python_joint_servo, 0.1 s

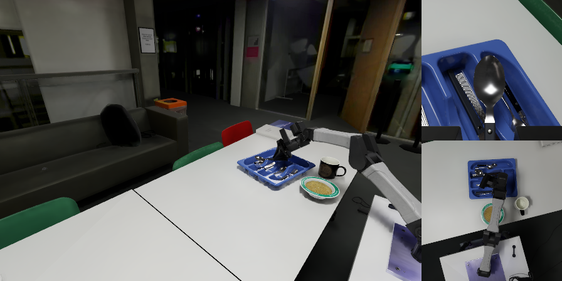R joints -26 152 142 -39 -42 -67, 613 -201 82, 72 40 -57, 66 -64 39, 9. Camera 184 795 620, 62 -68 -39, -74 -68 1
arm.servo_j([-0.446, 2.661, 2.479, -0.688, -0.732, -1.161])
arm.gripper.move(0.009)

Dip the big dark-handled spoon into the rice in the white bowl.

arm.servo_j([-0.444, 2.701, 2.443, -0.671, -0.709, -1.151])
arm.gripper.move(0.000)
